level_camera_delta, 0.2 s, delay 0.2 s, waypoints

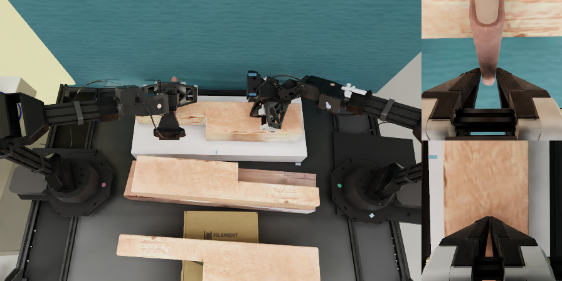R 125 760 373, -50 87 4, 4 -3 100, 0. L -114 742 449, -1 77 64, -100 -2 0, 18. Camera 915, 0 94 35, 100 0 0

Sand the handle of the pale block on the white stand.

R502516498497499496500 L580490500497500498482
